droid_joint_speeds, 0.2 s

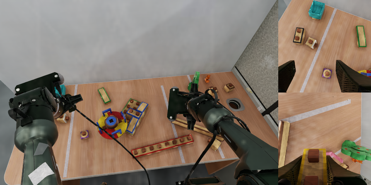R joints -4 75 -34 -26 25 -57, 289 -201 101, 48 -19 -85, 83 -21 52, 31. L joints 22 67 -51 0 48 -1, 264 269 200, 48 21 -85, 40 -92 0, 62. Camera -31 33 657, 59 -6 -80, -10 -100 0

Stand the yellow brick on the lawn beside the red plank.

[0.74, -0.04, -0.06, -0.11, 0.62, -0.57, 1.00, 0.00, 0.00, 0.00, 0.00, 0.00, 0.00, 0.40]
